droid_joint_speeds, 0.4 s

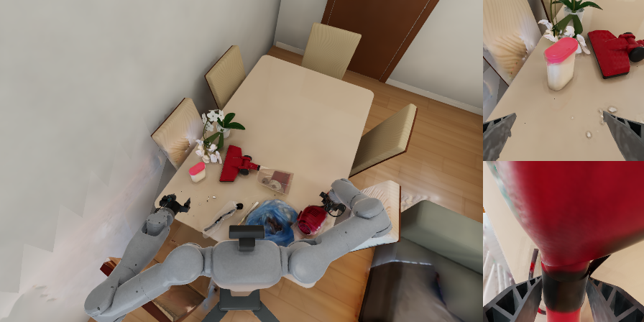R joints 28 -29 -80 -83 -15 -26 27, 349 -479 41, 6 -5 -100, 66 75 0, 33. L joints 162 -30 -131 -132 -65 18 6, 352 305 169, 78 -21 -59, -25 -97 1, 83. Camera -146 38 1389, 50 -3 -86, -1 -100 2

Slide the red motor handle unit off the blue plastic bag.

[0.11, 0.05, -0.05, -0.06, -0.13, -0.02, -0.02, 1.00, 0.00, 0.00, 0.00, 0.00, 0.00, 0.00, 0.00, 0.00]
